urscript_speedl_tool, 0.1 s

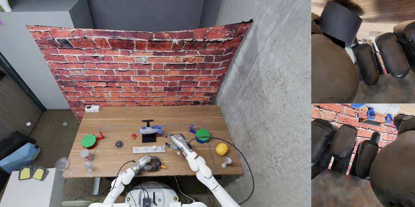R 75 1072 559, -45 81 37, -1 41 -91, 30, tips -66 -143 229, -62 -182 229, -30 -140 134, -6 -137 140, 10 -146 127. L 3 1306 463, 74 67 -9, 15 -3 99, 53, tips -65 140 220, -65 207 220, -28 154 120, -7 157 116, 12 162 110. Camera 1339, -1 76 65, 100 1 0

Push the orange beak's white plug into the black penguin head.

speedl(in_tool([0.000, 0.000, 0.000, 0.00, 0.00, 0.00]), a=5) # right
rq_move(166) # right
set_thumb([0.000, 0.000, 0.000]) # right
set_index([0.000, 0.000, 0.000]) # right
set_middle([0.000, 0.000, 0.000]) # right
set_ring([0.000, 0.000, 0.000]) # right
set_little([0.000, 0.000, 0.000]) # right
speedl(in_tool([0.010, -0.003, 0.007, 0.00, 0.00, 0.00]), a=5) # left
rq_move(232) # left
set_thumb([0.000, 0.000, 0.000]) # left
set_index([0.000, 0.000, 0.000]) # left
set_middle([0.000, 0.000, 0.000]) # left
set_ring([0.000, 0.000, 0.000]) # left
set_little([0.000, 0.000, 0.000]) # left
